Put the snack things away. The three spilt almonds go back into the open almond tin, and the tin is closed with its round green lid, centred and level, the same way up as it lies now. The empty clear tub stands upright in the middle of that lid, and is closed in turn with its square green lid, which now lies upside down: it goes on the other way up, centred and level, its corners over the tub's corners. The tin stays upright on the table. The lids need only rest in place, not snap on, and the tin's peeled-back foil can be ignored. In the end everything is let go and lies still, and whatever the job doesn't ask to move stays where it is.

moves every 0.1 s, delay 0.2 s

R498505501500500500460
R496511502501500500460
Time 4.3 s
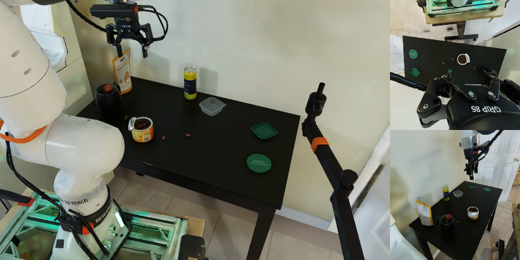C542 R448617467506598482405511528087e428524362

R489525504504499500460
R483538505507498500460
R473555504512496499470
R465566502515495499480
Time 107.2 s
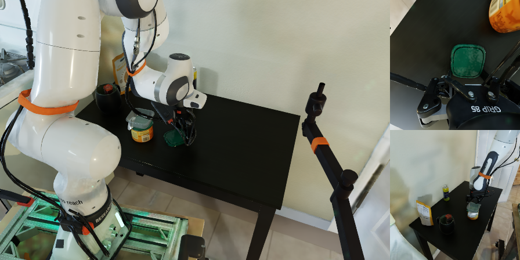C542 R487701465500600499455501590086e453544407

R500501501500500500460
R500501501500500500460
hold
hold
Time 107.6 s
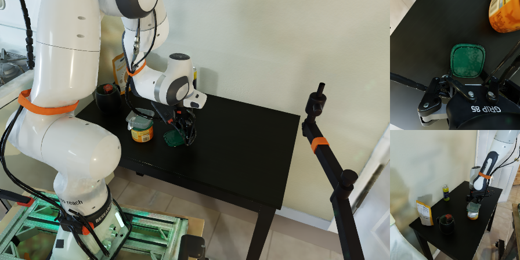C542 R487701465500600499455500589084e453543407

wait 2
R500494501
R500486501
R499467501500499500490
R497450500500497500490
R489431497499486501490
R482419495499475501490
R464416495499465501490
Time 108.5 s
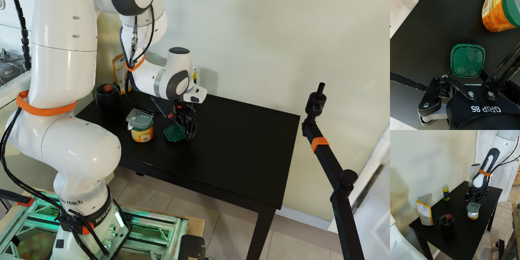C542 R487694468500600501454499589084e450540403

R449418496499460500490
R431440497498457500490
R420460498498456500490
R425487497498461500490
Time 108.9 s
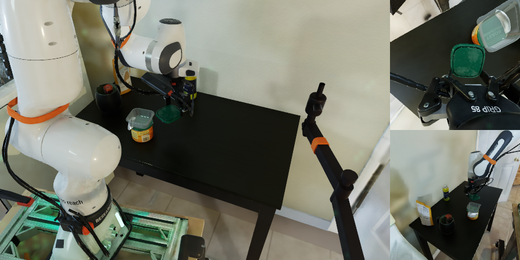C542 R478671471500600501429499570084e442531388

R436505497498466500490
R457517496498475500490
R472522498499482500490
R488523501500489499490
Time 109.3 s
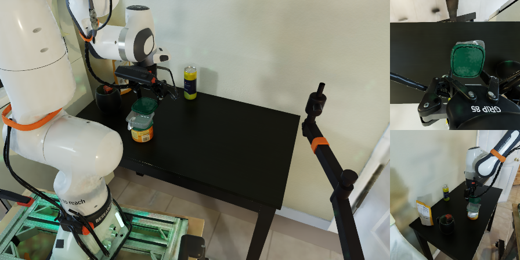C542 R454665472499600500408499540084e435527381

R497523502501493499490
R501520503501496500490
R502516503501497500490
R502511503
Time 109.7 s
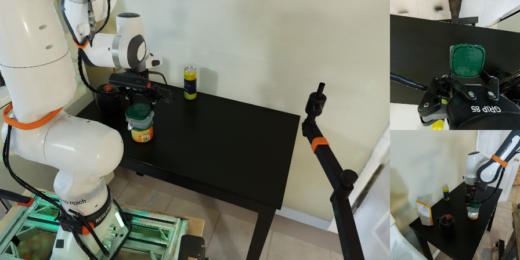C542 R449671471500600499405500530084e434528384

R503508503
R503505503
R503504503
R503503503
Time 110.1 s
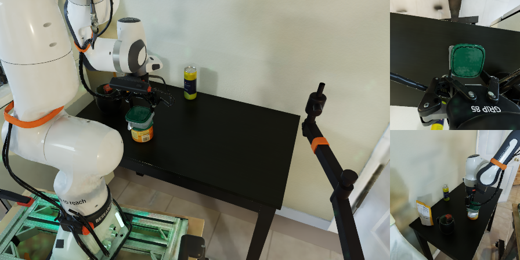C542 R449674471499600500405499530084e435529387

R503503503
R503502503
R503502503
R503502502
R503502502
R503501501
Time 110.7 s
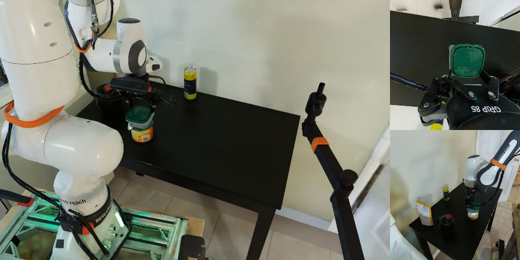C542 R449674472500600500404500529084e435529387

R502500501
hold
hold
hold
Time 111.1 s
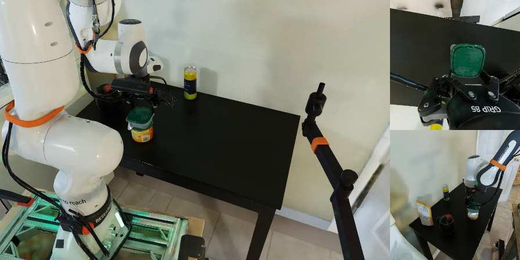C542 R450675472500600500404500528084e436530388

hold
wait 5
R500500500499500500514
hold
hold
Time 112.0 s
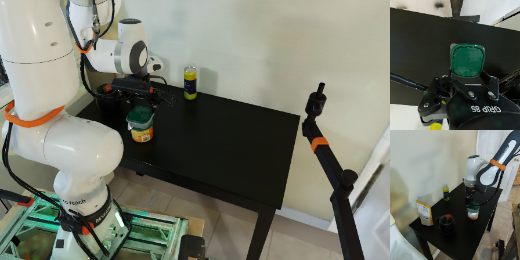C542 R450675472500600500404500528084e436530388

hold
hold
hold
hold
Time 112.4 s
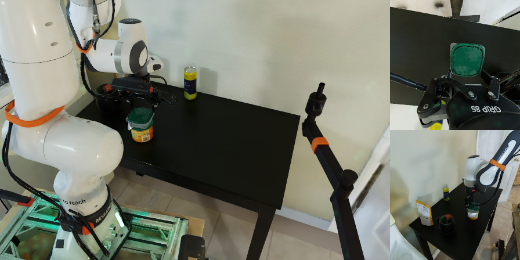C542 R450675473500600501404500528087e436530388

hold
hold
hold
hold
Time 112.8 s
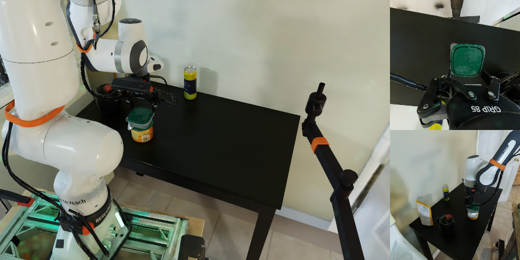C542 R450675472500600500404500528087e436530388

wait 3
R500496501
R500491503
R501478505
R502465506
R502454506
R501447506
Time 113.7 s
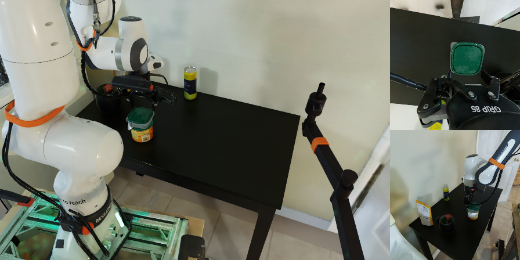C542 R450673473500600499404500528087e436529387

R499454503
R498464501
R496479498
R495490497
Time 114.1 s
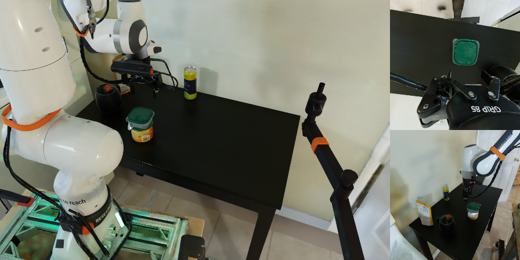C542 R452660476502600499404502528087e433527381

R495496497
R495498497
R495498498
R496498498
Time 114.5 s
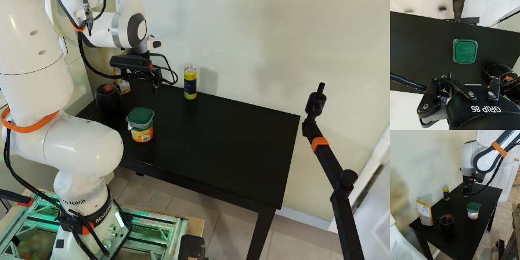C542 R452656476502600499404502528087e433527378

R498498498
R499498497
R500499497
R500500497
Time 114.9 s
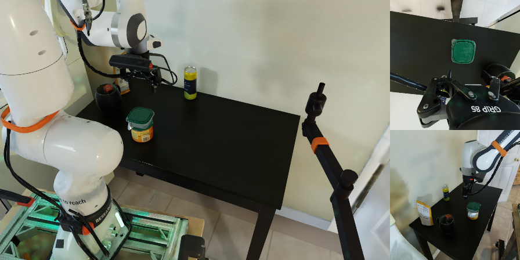C542 R450656476500600499404500528087e432526378

R500501498
hold
hold
hold
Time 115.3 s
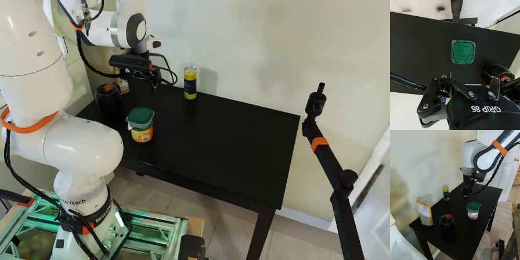C542 R450656475500600499404500528087e432526377

hold
hold
hold
hold
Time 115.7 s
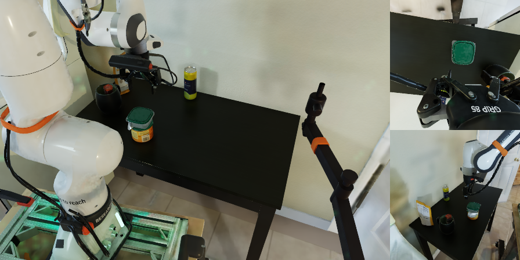C542 R450656475500600499404500528087e432526377

hold
hold
hold
hold
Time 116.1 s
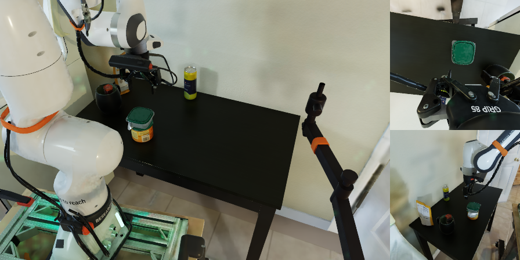C542 R450656475500600499404500528087e432526377

hold
hold
hold
hold
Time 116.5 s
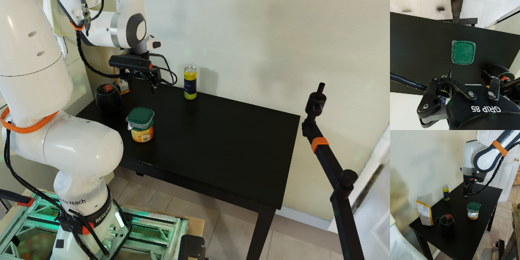C542 R450656475500600499404500528087e432526377

done
